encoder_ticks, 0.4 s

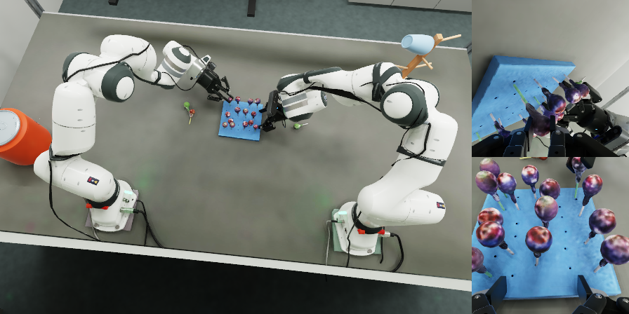R joints -3 42 46 -121 86 175 -142, 433 -80 21, 5 67 -74, 100 -7 1, 84. L joints -15 45 -10 -97 -66 113 -2, 496 70 84, -38 -81 -44, 56 -58 59, 23. Camera -200 -5 1206, 34 2 -94, 9 -100 2
2018,2528,2566,669,3028,4035,434,84,1874,2559,1937,949,1302,3337,2023,23

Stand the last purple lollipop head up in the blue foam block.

2023,2554,2555,676,3027,4038,416,85,1872,2567,1937,956,1304,3339,2028,0
